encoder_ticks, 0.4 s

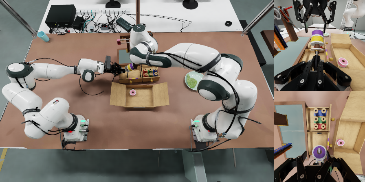R joints 57 29 -9 -87 9 122 130, 448 40 207, 2 10 -99, -100 -9 -3, 78. L joints 54 80 -65 -140 63 178 39, 431 133 130, 6 -90 -42, -100 -7 1, 18. Camera -110 8 1027, 37 1 -93, 0 -100 -1
2700,2383,1946,1057,2154,3430,3529,78,2666,2955,1312,459,2763,4069,2488,18

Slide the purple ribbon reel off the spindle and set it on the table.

2697,2385,1954,1041,2177,3448,3531,78,2665,2952,1313,460,2759,4070,2498,0
